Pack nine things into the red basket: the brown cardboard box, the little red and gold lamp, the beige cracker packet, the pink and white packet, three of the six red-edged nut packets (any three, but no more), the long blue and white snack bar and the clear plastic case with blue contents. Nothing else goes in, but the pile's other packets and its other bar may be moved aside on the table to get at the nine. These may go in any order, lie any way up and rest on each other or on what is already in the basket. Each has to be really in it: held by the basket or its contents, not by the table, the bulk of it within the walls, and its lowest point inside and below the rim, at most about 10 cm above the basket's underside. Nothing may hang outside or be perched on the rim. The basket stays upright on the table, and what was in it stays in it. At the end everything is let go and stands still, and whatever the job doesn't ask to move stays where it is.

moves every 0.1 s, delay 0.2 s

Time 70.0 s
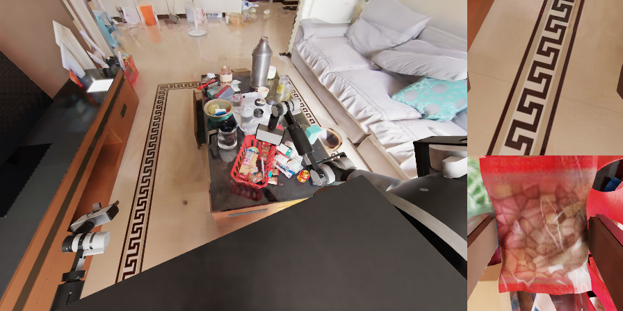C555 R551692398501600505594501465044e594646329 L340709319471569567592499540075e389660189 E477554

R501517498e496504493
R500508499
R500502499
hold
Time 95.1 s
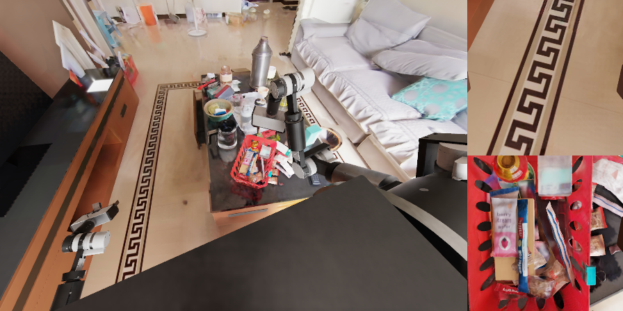C555 R542640382510596528594500467074e573637335 L340709319471569567592499540075e389660189 E477554

R503493503
R501498502
hold
hold
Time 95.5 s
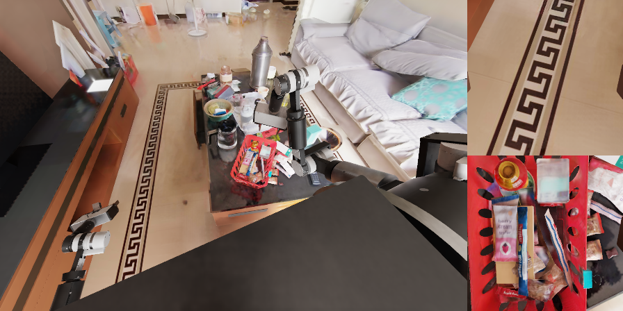C555 R543637383510595530594501467074e573636336 L340709319471569567592499540075e389660189 E477554

hold
hold
hold
hold
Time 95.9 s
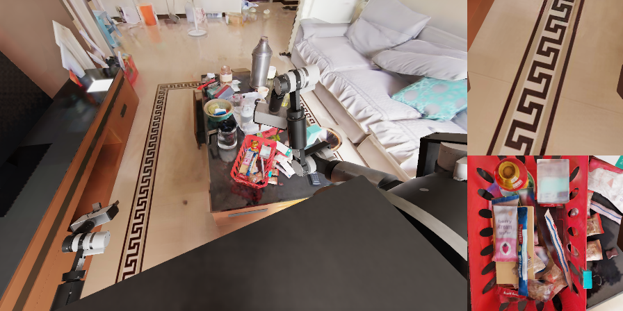C555 R544636383510595530594501467074e573636336 L340709319471569567592499540075e389660189 E477554

hold
hold
hold
hold
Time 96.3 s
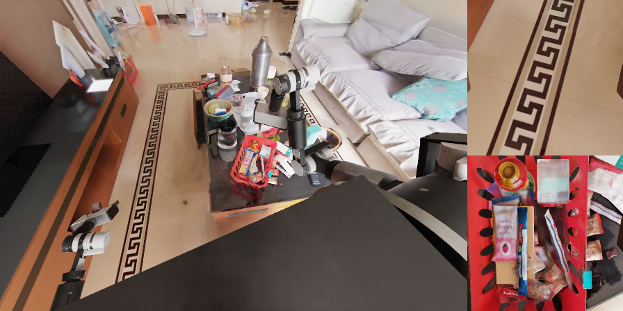C555 R544636383510595530594501467074e573636336 L340709319471569567592499540075e389660189 E477554

hold
hold
hold
hold
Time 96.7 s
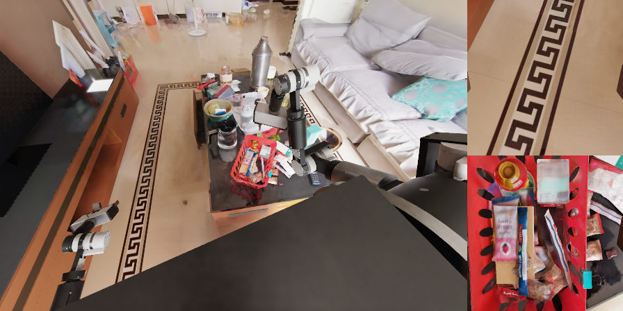C555 R544636383510595530594501467074e573636336 L340709319471569567592499540075e389660189 E477554

done
